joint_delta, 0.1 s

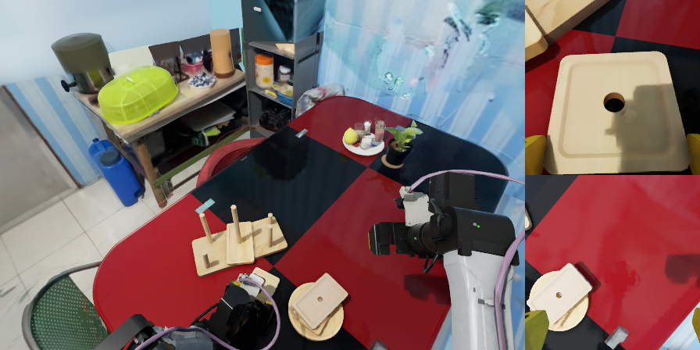R joints -13 77 97 -83 -7 -11, 273 -275 299, 46 2 -89, -1 -100 -2, 94. L joints -37 83 11 34 -7 -5, 259 60 21, 70 -38 -61, -48 -88 0, 86. Camera -49 4 852, 69 4 -72, 2 -100 -3

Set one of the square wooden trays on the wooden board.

L501510494528496498459
